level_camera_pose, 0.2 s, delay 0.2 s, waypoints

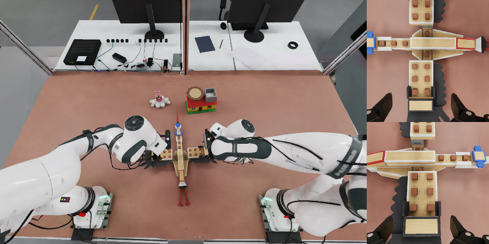R 122 924 273, -42 91 -3, -7 0 100, 88. L -133 852 245, 14 99 -1, 8 -2 -100, 88. Camera 1046, -1 90 44, 100 1 0
R531731318458591497493500600088 L467713311514599499508498400088

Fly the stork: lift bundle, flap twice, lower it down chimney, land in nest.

R531731318458591497492500600089 L454731311542591504507500400089
